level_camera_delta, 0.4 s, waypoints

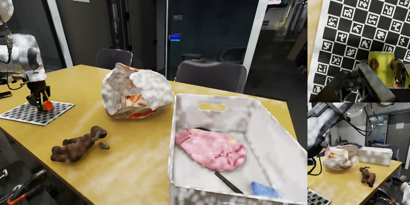R -583 380 686, -13 99 3, 0 -3 100, 40. Camera 409, -1 47 88, 100 2 0

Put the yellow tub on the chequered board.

R504504501502502495468
